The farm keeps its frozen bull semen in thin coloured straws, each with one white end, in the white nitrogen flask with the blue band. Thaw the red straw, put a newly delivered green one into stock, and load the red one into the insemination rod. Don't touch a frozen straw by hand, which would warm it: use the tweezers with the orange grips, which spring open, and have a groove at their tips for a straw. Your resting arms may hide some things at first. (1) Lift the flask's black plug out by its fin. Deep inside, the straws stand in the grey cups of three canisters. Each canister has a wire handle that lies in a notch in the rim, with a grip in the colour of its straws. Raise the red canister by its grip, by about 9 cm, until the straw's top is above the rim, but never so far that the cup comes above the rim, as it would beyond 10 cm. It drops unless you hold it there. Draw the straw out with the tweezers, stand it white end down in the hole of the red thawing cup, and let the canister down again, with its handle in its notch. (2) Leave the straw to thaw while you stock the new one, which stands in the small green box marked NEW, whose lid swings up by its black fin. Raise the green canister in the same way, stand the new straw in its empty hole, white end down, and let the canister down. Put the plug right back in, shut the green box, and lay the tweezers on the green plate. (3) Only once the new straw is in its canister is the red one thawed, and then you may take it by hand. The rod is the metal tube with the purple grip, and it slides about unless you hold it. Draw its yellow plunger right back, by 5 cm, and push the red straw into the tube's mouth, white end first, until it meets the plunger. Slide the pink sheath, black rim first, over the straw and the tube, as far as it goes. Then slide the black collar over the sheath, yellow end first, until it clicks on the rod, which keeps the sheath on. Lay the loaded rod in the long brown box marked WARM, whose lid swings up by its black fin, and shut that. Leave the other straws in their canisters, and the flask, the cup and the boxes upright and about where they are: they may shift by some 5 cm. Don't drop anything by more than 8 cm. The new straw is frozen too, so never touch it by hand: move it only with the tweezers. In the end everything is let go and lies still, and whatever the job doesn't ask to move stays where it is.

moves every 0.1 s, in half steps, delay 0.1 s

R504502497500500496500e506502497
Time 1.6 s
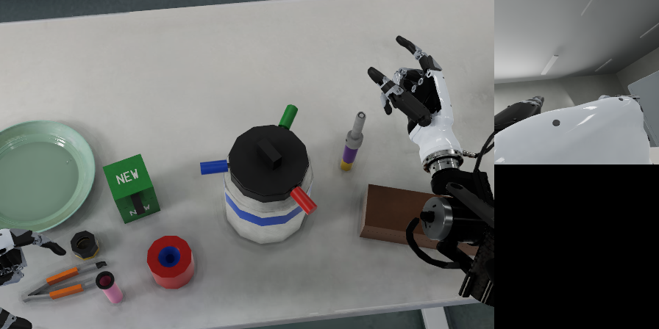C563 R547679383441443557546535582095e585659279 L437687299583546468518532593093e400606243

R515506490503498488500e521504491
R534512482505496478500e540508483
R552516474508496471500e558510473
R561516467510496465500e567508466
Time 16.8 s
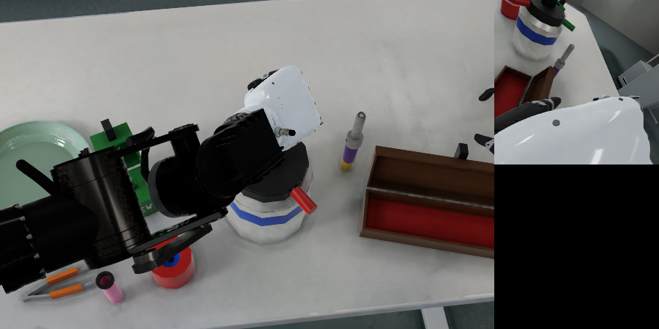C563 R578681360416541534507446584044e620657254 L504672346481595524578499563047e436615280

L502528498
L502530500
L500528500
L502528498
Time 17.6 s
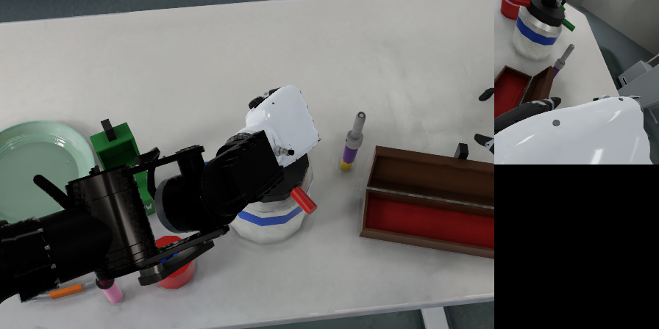C563 R578681360416541534507446584044e620657254 L504682346481595524578500563047e438620280

L502510498498500500460
L500504500498500500460
L500502500500500500484
L500502500500500500493
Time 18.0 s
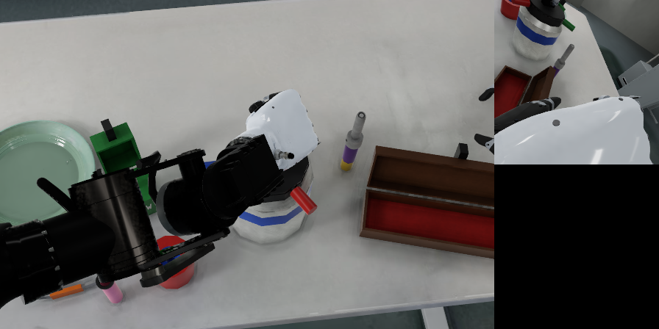C563 R578681360416541534507446584044e620657254 L505684346481595524578500563012e438621280

L500502500500500500493
L500502500500500500493
L500492500
L500482500
L500474500
L500472502
L500472502
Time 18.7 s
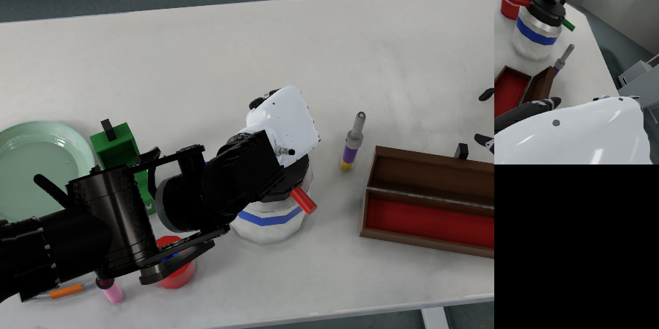C563 R578681360416541534507446584044e620657254 L505681346481595524578500563012e438620280

L500472502
L500472502
L500472502
L500472502
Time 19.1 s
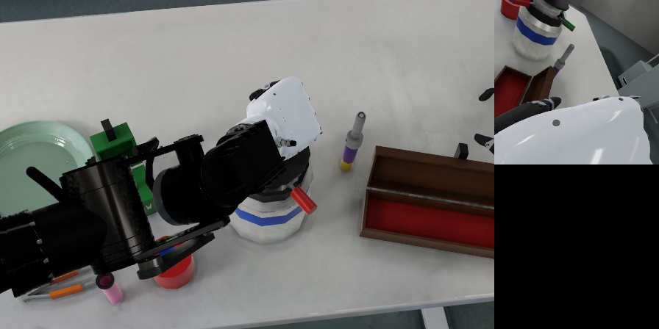C563 R578681360416541534507446584044e620657254 L505676346481595524578500563012e437617281

L500470502
L500480502
L500490502
hold
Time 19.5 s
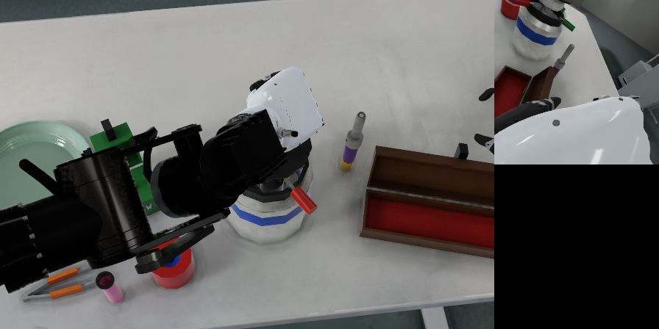C563 R578681360416541534507446584044e620657254 L505672346481595524578500563012e436615280

hold
L494496497e492496497
L484492484502504500492e475490491
L468488466504508500492e454482480
L454484448504510500492e435474470
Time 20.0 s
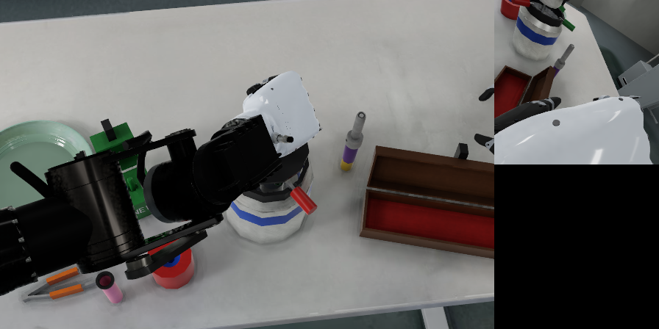C563 R578681360416541534507446584044e620657254 L503672343481595525579500561012e433614279

L446484433504510500492e427470459
L446484419502510500492e426468450
L449488411500508498492e430468445
L454488416498506498492e440472446
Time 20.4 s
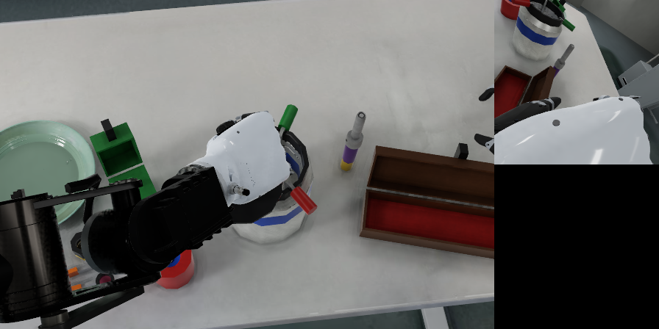C563 R578681360416541534508446584044e620657254 L494670328483595527584500554012e421609272

L464490431498504498492e453478454
L479492459e472486468
L490494483e488494486
L496496498
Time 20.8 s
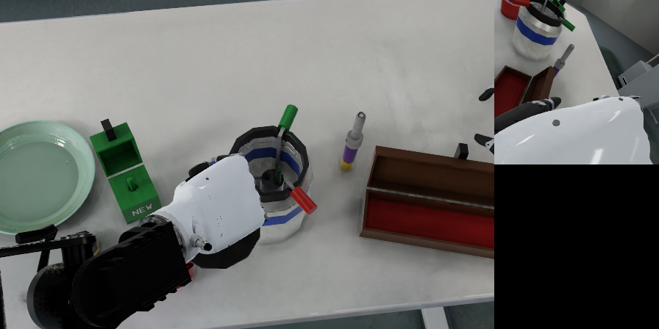C563 R578681360416541534508446584044e620657254 L489669315485595526586499552012e413605264

hold
hold
hold
L505520507500502500492e505508507
L516574516500504498492e523530527
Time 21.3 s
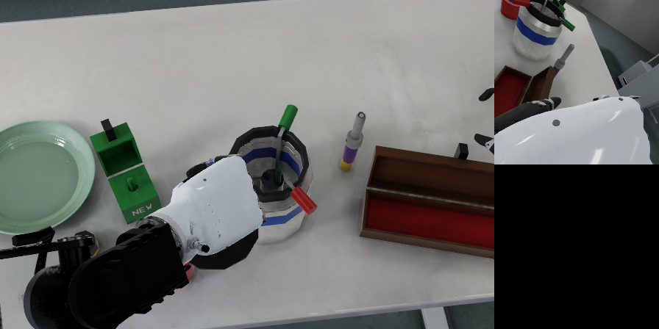C563 R578681360416541534508446584044e620657254 L488669316485595527586499552012e413606264

L531636514498510498492e543560546
L543670491498518498492e556580549
L548664468498524498492e557580541
L541612463498520498492e543558526
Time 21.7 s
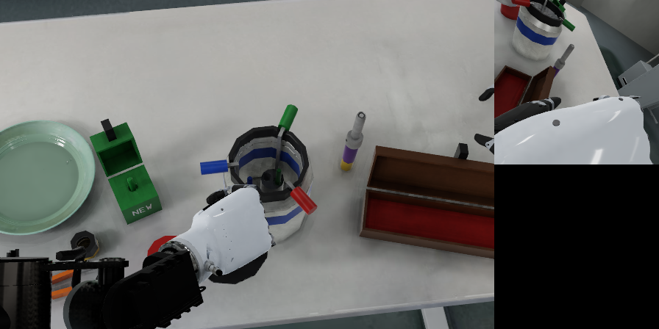C563 R578681360416541534508446584044e620657254 L493695317487595529590498544012e420615271

L525546479498510498492e521528511
L511510493
hold
hold
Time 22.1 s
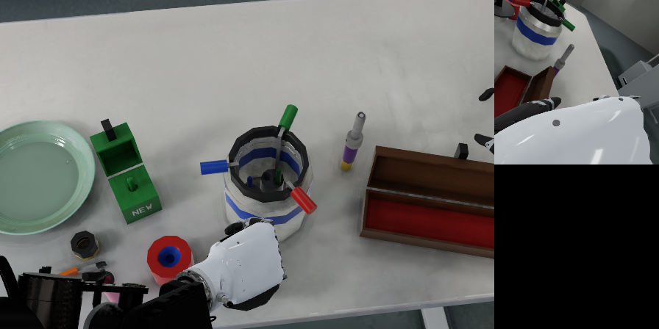C563 R578681360416541534508446584044e620657254 L497705313490595529592498538012e424621274

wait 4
L500510500
L500522500
L500528498
L500526496498500500492e517504510
L500518498e517496512
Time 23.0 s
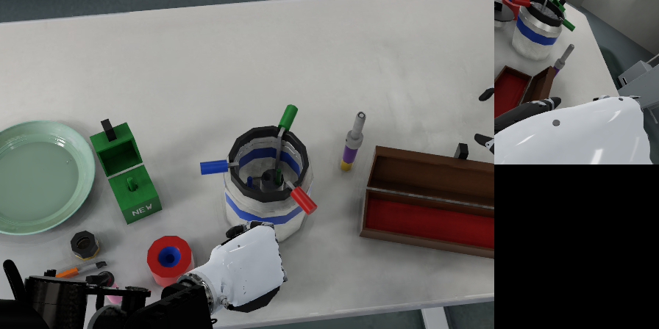C563 R578681360416541534508446584044e620657254 L497709313491595529592498538012e425624274

L503508504
L504510502
L500510498498500500540
L498504498498500500540
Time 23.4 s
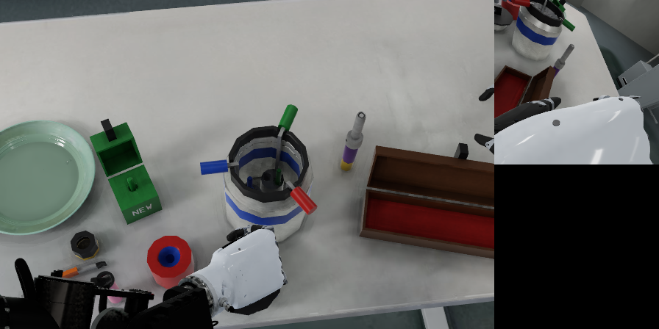C563 R578681360416541534508446584044e620657254 L497712313491595528593497538014e428624275

L498502500500500500534
L498502500500498500514
L498502500500498500508
hold
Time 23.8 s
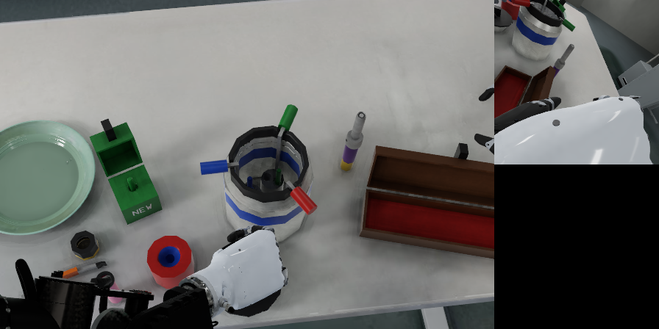C563 R578681360416541534508446584044e620657254 L497712313491596528592497538049e428624275

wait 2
L498488500
L498478500
L500470502e499468506
L500468504e501466506
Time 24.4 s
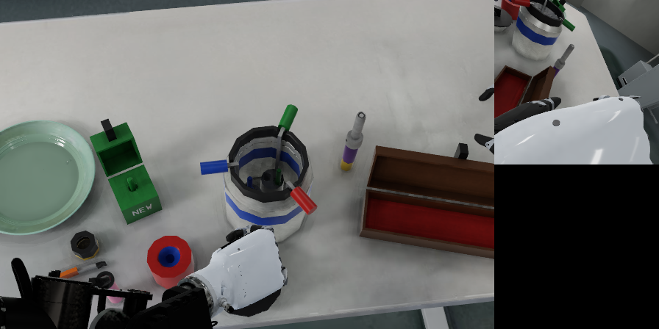C563 R578681360416541534508446584044e620657254 L497710313491596527592498539049e427622275

L503464506
L501466504
L500480502
L500492502
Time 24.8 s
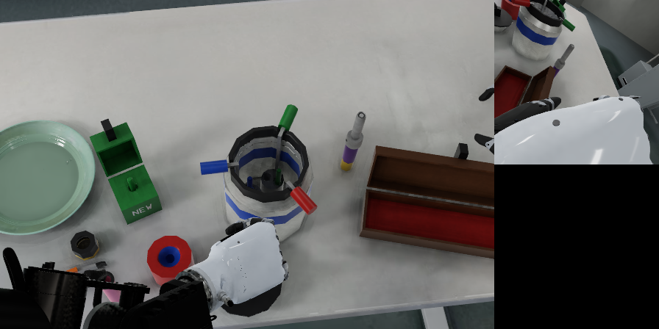C563 R578681360416541534508446584044e620657254 L497704313491596528592497539049e427617276

hold
hold
L498498500496496498500e493502495
L488496499489486489500e474512483
L470498496481470475500e450526462
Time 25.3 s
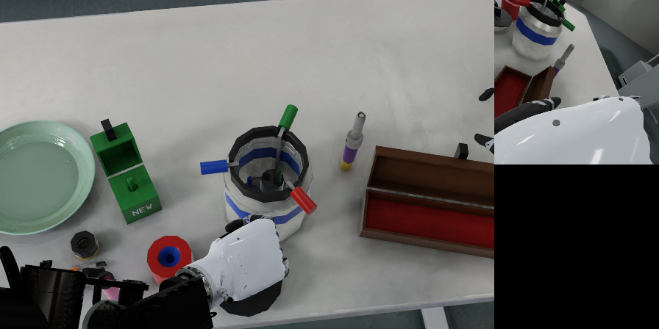C563 R578681360416541534508446584044e620657254 L497703313493596526591496541049e425618274

L446498497474454467500e429534439
L418498498470444464500e418536417
L389496498470438464500e414528399
L363494497474434465500e420516385
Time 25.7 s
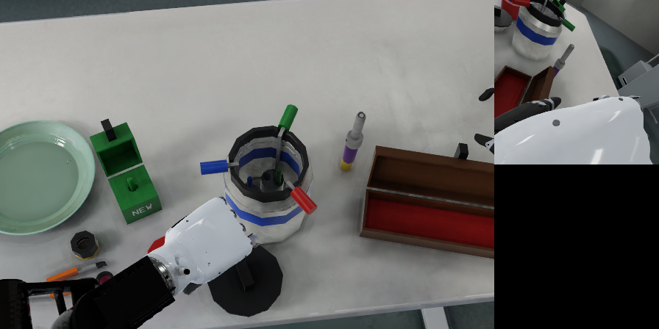C563 R578681360416541534508446584044e620657254 L487700314511599510571485569049e412623262

L347490495478436469500e429498378
L340488486483442478500e444482382
L347484481488450484500e459470394
L370482478491460491500e471464412
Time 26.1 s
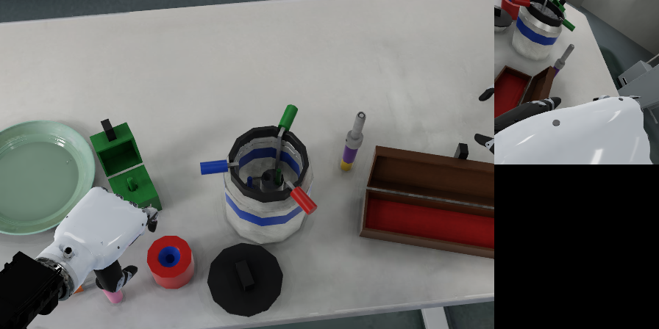C563 R578681360416541534508446584044e620657254 L460695315530595507533483593049e400623241

L398484479494470497500e482466435
L438492482496484500500e491476461
L475500489498494500500e496490483
L495502495
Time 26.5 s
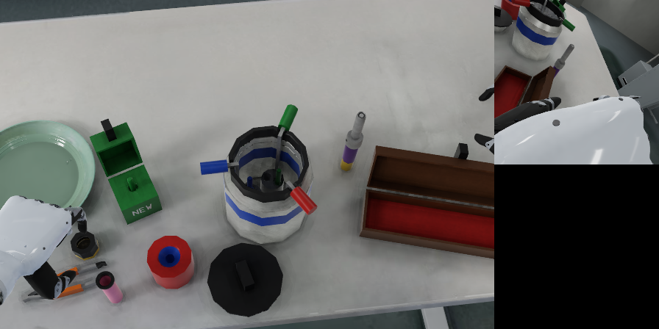C563 R578681360416541534508446584044e620657254 L443691312532594510515485598049e396618229

hold
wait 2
L496512503499494496500e502512500
L486544512494478483500e506544501
L472586515488456470500e515580496
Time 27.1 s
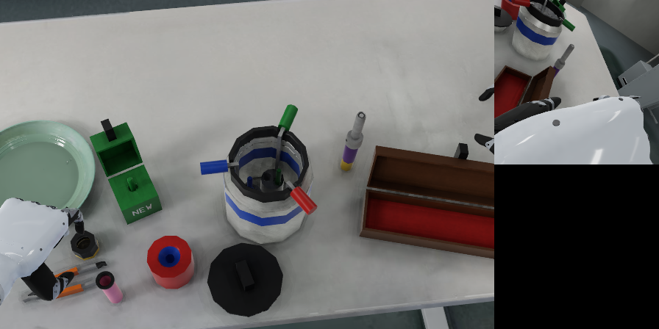C563 R578681360416541534508446584044e620657254 L442693313534593511511485598049e397620228

L462622497480444463500e524600487
L461630475478444465500e529596475
L474600468481460477500e523568477
L493552479489482489500e514532488
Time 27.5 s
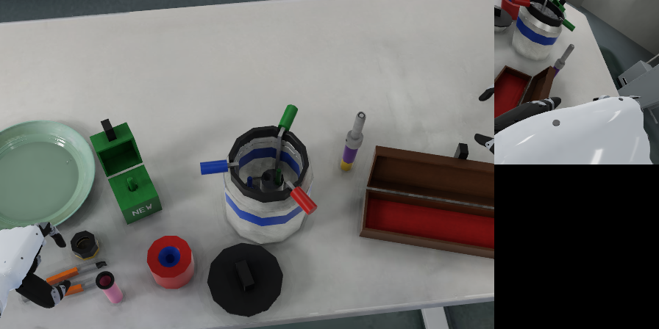C563 R578681360416541534508446584044e620657254 L434712313549586516473497596049e400635226

L503514494499496496500
hold
hold
hold
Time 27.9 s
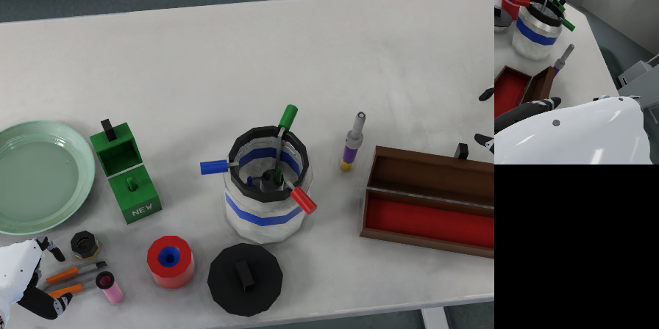C563 R578681360416541534508446584044e620657254 L433716311551585517469500595050e401638225

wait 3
R492498501500498500500e498500504
R471494502502492498500e495498511
R441486503507484495500e491496523
R409478501511478493500e486494532
R385468498513470490500e482492544
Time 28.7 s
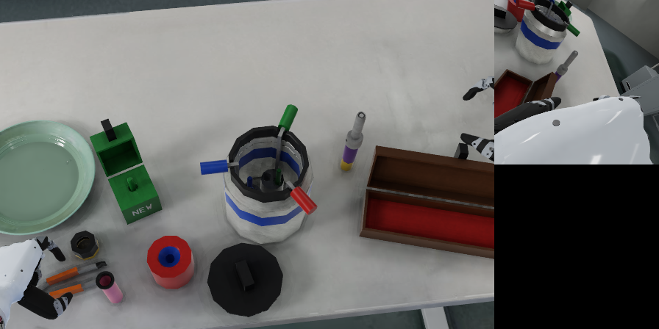C563 R570680360414543529500444583044e619656257 L434716311551585517469500595050e401639225

R364460491518464486500e477488554
R349452483522458485500e472480561
R337450469525452481500e468474566
R334450455529448475500e463466570
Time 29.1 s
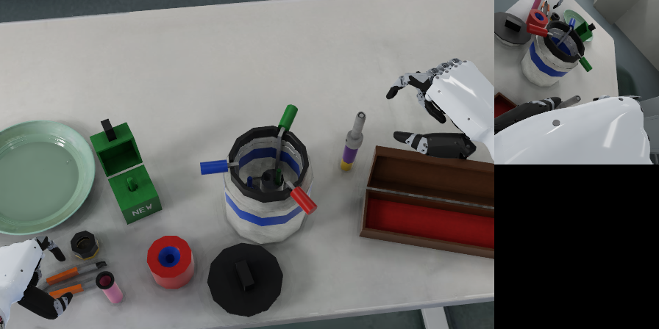C563 R543675356415551511472437573044e614653267 L433716311551585517469500595050e401639225

R338454441533446474500e461456572
R348460429536444470500e457446571
R363468420540444467500e455438569
R381480417543442463500e452430564
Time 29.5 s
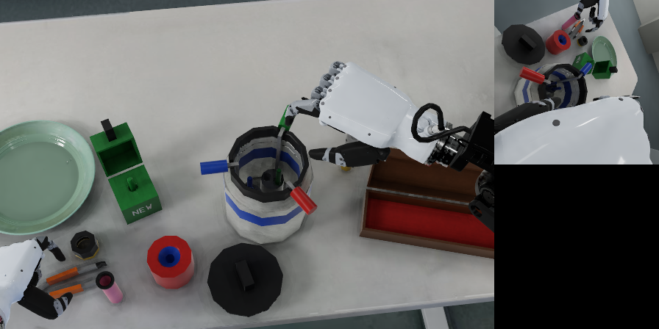C563 R512670343427568493435435540044e607644281 L433716311551585517469500595050e401639225

R405494418545444459500e448422558
R429504423548446458500e449416550
R454514434548448456500e448412542
R480520451548450454500e448408532
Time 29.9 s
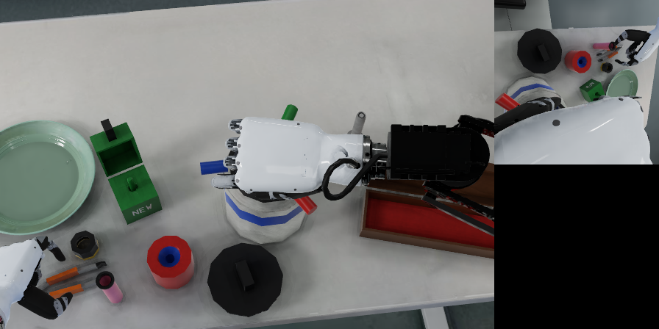C563 R496673326455589494411455492044e597629291 L433716311551585517469500595050e401639225

R502522468548454454500e451408522
R520520486546460453500e454408512
R534516502544464455500e455412504
R544510516542468457500e458418497
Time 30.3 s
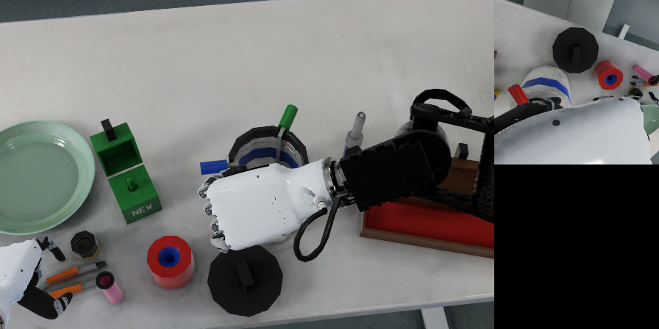C563 R500680320488598515410495456044e588612295 L433716311551585517469500595050e401639225

R549502526537474460500e463426491
R549496530533478464500e467436488
R546490532528482469500e471444486
R539488529523486475500e477456487
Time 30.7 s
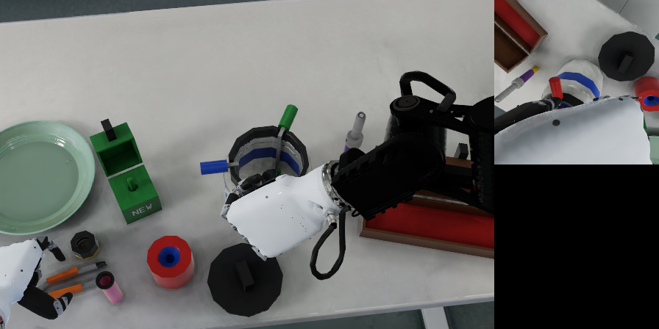C563 R511682326510592538422531445044e582598294 L433716311551585517469500595050e401639225

R529486524518490482500e485468490
R517490512509494489500e491480493
R505496505504498497500e494492497
hold
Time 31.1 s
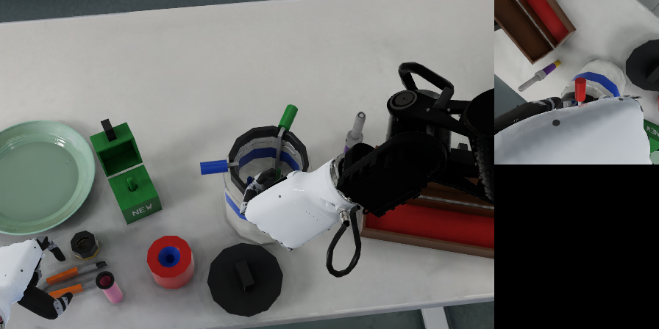C563 R516680330518586548430545445044e579592292 L433716311551585517469500595050e401639225

hold
hold
hold
R501506506493500505500 L500506500
R503512508489500511500 L500512500
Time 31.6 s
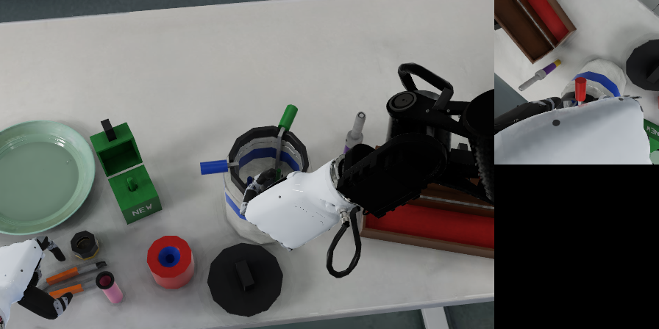C563 R516680330517586547430544444044e579593292 L433716312551585517469500595050e402639225

R507516511488502513500 L500514498
R505516509491502509500e492502501 L500514498
R503514506493502507500e482494500 L500512498
R498508504 L500512498
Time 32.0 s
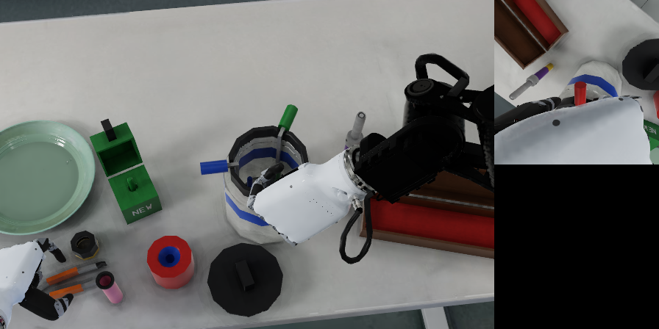C563 R517684331511591541427535442044e580595293 L433719312551585517469500595050e402640225

R498508504498500504500 L500510498
R500506502 L500506498
R502508500 L502504500
R500510498 L502506500
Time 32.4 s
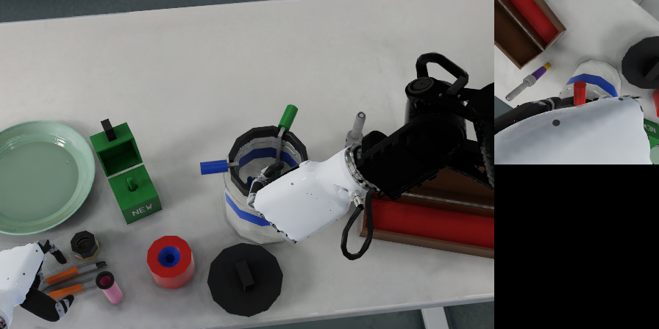C563 R517685332509591540426533441044e579596294 L433720312551585517468500595050e403641225

R500512500 L500506498
R500510500
R500510500e490498501 L500504500
R500510498e488498500 L500504500
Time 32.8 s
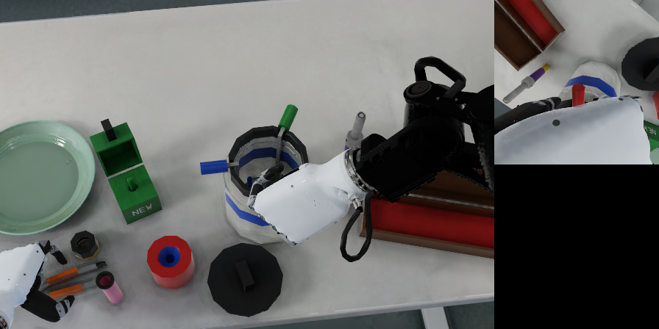C563 R517687332509591539426533441044e578597294 L433721312551584517468500595050e403641225

R496504500
R496504500 L502502498498500500487
R500506500 L502504498498500500487
R500510500 L502504500500502500495
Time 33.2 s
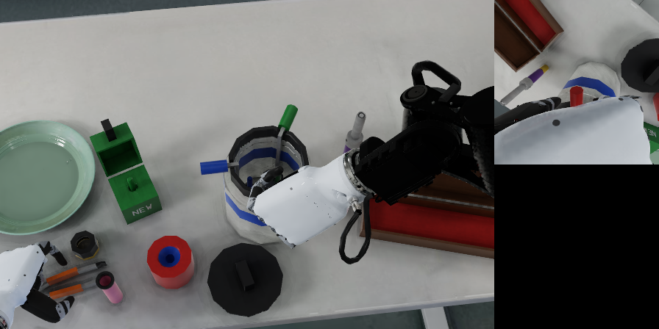C563 R517688332509591540426533441044e577597294 L433721312551585517468500595047e403642226

R500508500
R500506498 L500504500500500500484
L500506500500500500484
R500502500500500502460 L500504500500500500494
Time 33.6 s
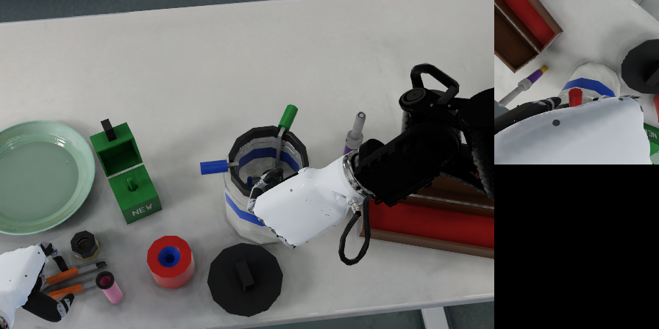C563 R517689332509591540426533441044e577597294 L433722312551585517469500595030e403642226

R500502500498500502460
R500502498498500500486
R500502498500500500492
R500500498500500500492
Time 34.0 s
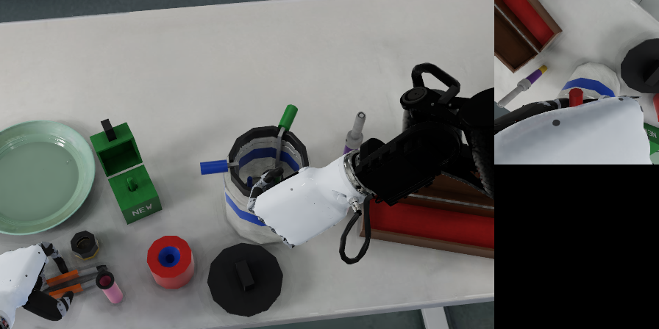C563 R517689332508592539426532441013e577597294 L433722312551584517469500595027e403642226

R500500500500500500492
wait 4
R500490502 L500492500
R498478502 L500482500
R498468504 L500474500
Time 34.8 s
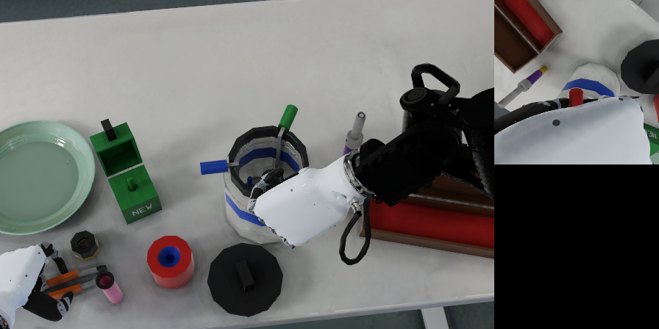C563 R517688332509592539426532441013e577597294 L433722311551585516469500595027e403642226

R498466504 L498470502
R498466504 L498472502
R498466502 L498472502
R498464502 L500472502
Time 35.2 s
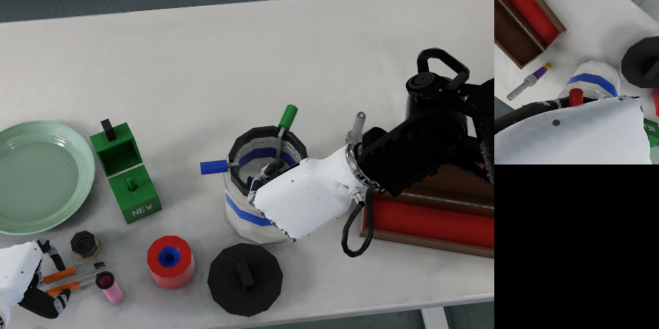C563 R517683332509592539426532441013e578594293 L433717311551585516469500595027e402639225

R498464504 L498472502
R498466504 L498472502
R498466502 L498470504
R498470502 L500480504
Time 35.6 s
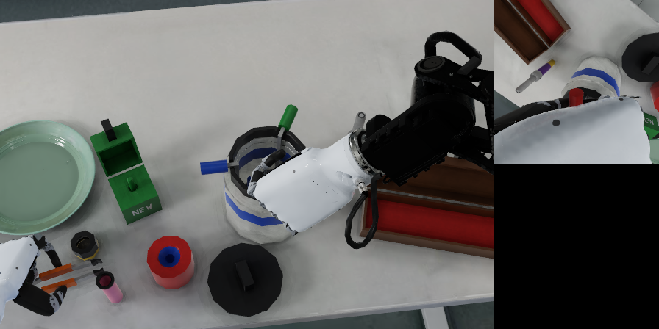C563 R517677332509592539426532441013e578590292 L433712311551585516469501595027e400636224

R498474502 L500490504
R498480502 L500494502
R498482502 L500494502
R498482502 L500496502
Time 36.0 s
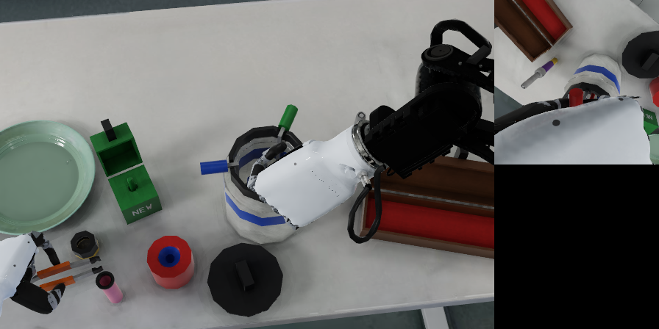C563 R517673332509592539426533441013e579588291 L433711311551585516469500595026e400635224

R498482502
R496484501
R498486502
R498486502
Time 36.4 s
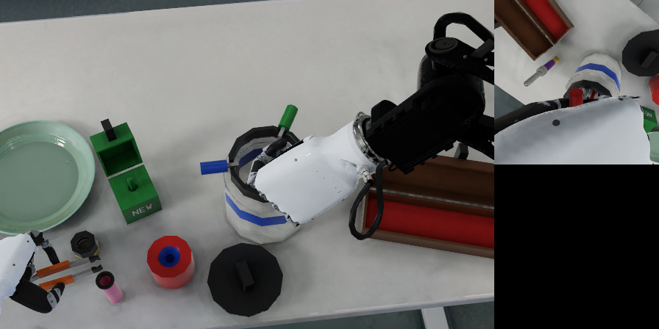C563 R517671332509592539426532441013e579587290 L433711311551585517469500595026e400635224

R498486502
R498490502
R498490502
R498488502
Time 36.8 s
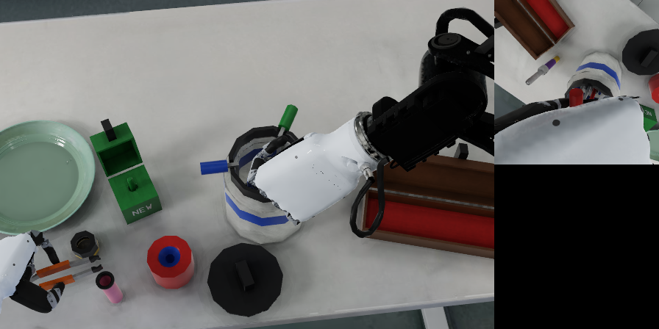C563 R517670332509592539426533441013e579586290 L433711311551585517469500595026e400635224

R498486502
R498486502
R498484502
R498484502
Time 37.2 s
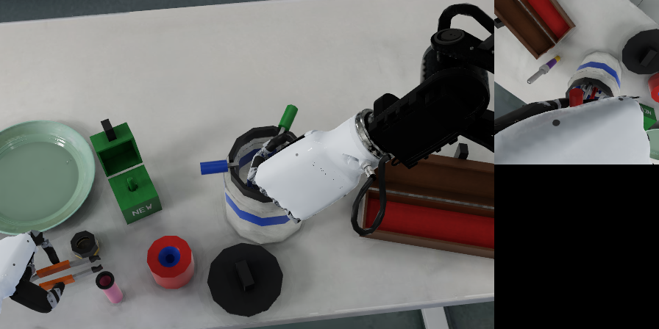C563 R517668332509592539426532441013e580586289 L433711311551585517469500595026e400635224

R498486504
R498490504
R498494502
R496494501
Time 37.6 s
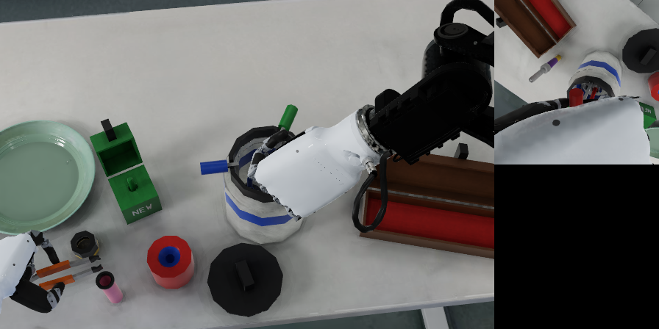C563 R517667332509592539426532441013e580585289 L433711311551585517469500595026e400635224

R498494502
R498496502
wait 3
L507494509500502500500e501500506
L523480529500510500500e503502523
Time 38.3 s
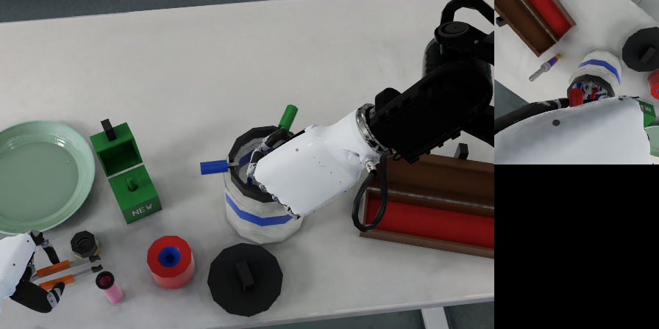C563 R517666332509592539426532441013e580585289 L433710312551585516469500595026e400635225

L541460556500520500500e505502543
L559438578502528498500e508498562
L574416588504534499500e513492576
L580400587504536499500e516484581
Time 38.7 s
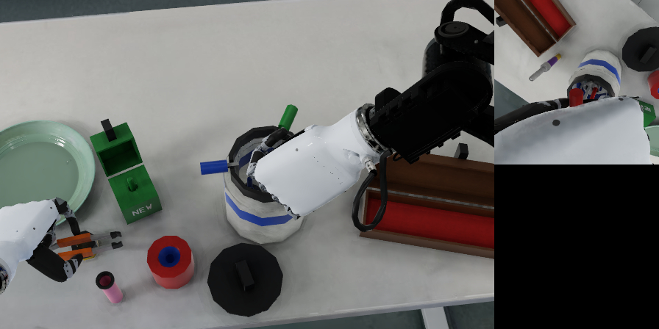C563 R517666332509592539426532441013e580585289 L442702322553584507484502599026e401634233

L579394574504536500500e518478579
L571398559504532502500e517474571
L557414541502526502500e517474557
L537444525502516500500e512482536
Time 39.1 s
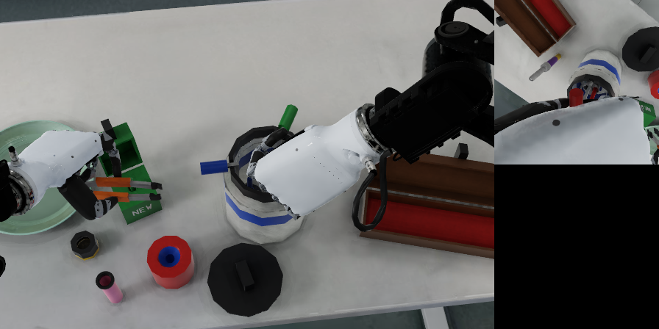C563 R517666332509592539426532441013e580585289 L456684334553585495508501600026e404630246

L515476512502506500500e504492515
L504496502
hold
hold
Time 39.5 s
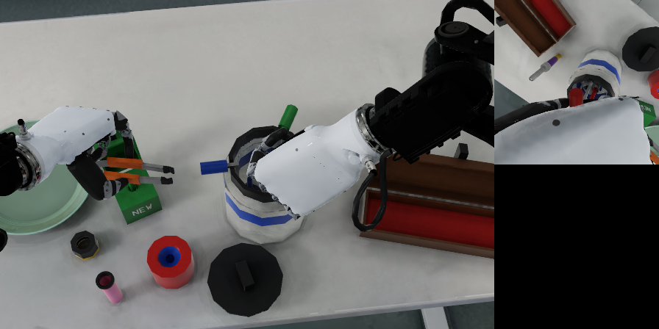C563 R517666332509592539426532441013e580585289 L459678336553585493512500599026e406629251

hold
L513502506500504500500e507502511
L554500523500514498500e527508540
L602494539500526496500e553508573
L642486544500536496500e577502594
L652478539502540498500e589494596
